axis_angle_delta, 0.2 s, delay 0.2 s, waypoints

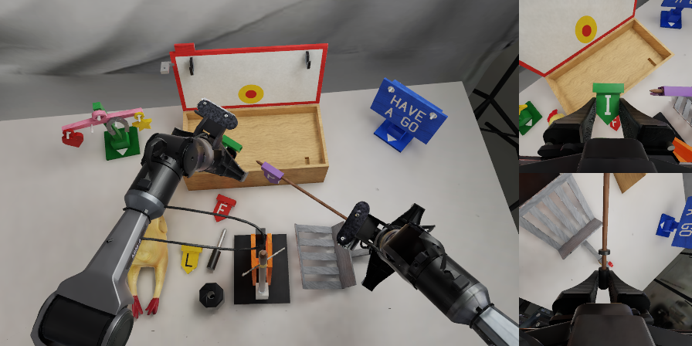R 274 -223 164, 29 -19 -94, 71 -61 34, 14. L 486 71 179, 44 -31 -84, -63 -77 -4, 35. Camera 94 30 899, 43 -4 -90, -9 -100 0

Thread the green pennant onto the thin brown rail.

right position: -0.1 0.0 -0.1; rotation: -0.19 0.94 0.30 0.6; gripper: 0.0
left position: -1.3 -1.3 0.2; rotation: 0.23 0.12 -0.97 0.4; gripper: 0.0
